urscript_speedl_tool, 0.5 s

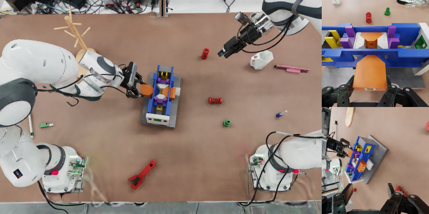R 291 766 538, -64 72 -26, 62 69 37, 70. L -95 934 434, 69 72 -11, -15 -1 -99, 60. Camera 1039, 0 94 34, 100 0 0

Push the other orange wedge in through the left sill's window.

speedl(in_tool([0.000, 0.000, 0.000, 0.00, 0.00, 0.00]), a=5) # right
rq_move(44) # right
speedl(in_tool([0.010, 0.000, 0.007, 0.01, 0.03, -0.01]), a=5) # left
rq_move(194) # left
